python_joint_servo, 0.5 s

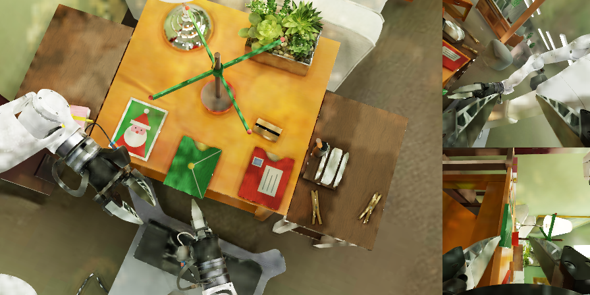R joints -80 -67 1 -58 -43 23 -55, 321 51 35, 78 62 -7, 5 5 100, 65. L joints 34 -16 -1 -92 -69 23 -80, 244 136 288, -31 -91 -29, -63 -3 78, 71. Camera 224 -60 1336, 20 9 -98, 39 -92 0
right.servo_j([-1.404, -1.169, 0.012, -1.004, -0.750, 0.402, -0.959])
right.gripper.move(0.065)
left.servo_j([0.592, -0.279, -0.022, -1.598, -1.208, 0.406, -1.391])
left.gripper.move(0.071)

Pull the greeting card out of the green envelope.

right.servo_j([-1.385, -1.247, 0.020, -0.876, -0.737, 0.346, -0.973])
right.gripper.move(0.040)
left.servo_j([0.592, -0.279, -0.020, -1.598, -1.208, 0.406, -1.391])
left.gripper.move(0.070)
